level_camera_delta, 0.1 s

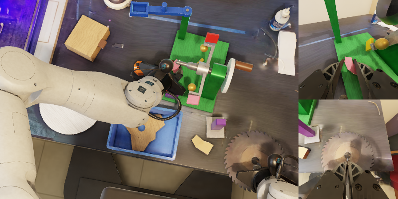R 304 1031 54, 8 92 39, 98 0 -20, 0. L 79 1044 359, 44 64 63, 82 0 -57, 33. Camera 1068, 0 97 23, 100 0 0

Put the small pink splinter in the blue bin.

R498501498500500500500 L500500500500500500497
